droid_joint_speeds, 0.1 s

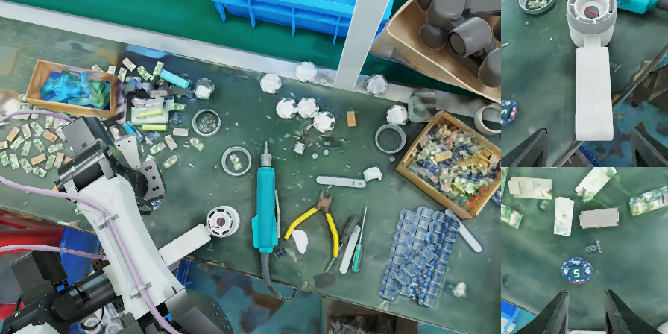R joints 44 143 130 -76 -1 12, 346 203 61, 0 2 -100, 53 -85 -2, 24. L joints 40 77 28 -35 49 88, 225 163 68, 54 -53 -65, -74 -66 -8, 56. Camera 295 -79 850, 17 12 -98, 19 -98 -9

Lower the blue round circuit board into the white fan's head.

[0.00, -0.01, -0.01, -0.01, 0.00, 0.00, 0.73, 0.01, 0.01, 0.02, -0.02, 0.00, 0.00, 0.38]
